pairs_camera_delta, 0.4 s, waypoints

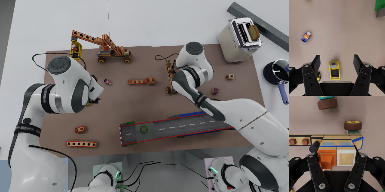R 193 -112 860, -2 23 97, 14 96 -22, 64. L -255 -14 728, -1 23 97, 12 97 -23, 68. Camera 934, 1 -23 -97

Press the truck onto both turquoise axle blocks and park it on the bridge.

R: position x=-1 y=-2 z=+1 rotation rx=-0.4 ry=+0.2 rz=-0.3 grip=-40 | L: position x=+0 y=+0 z=+0 rotation rx=+0.0 ry=+0.0 rz=-0.1 grip=+1
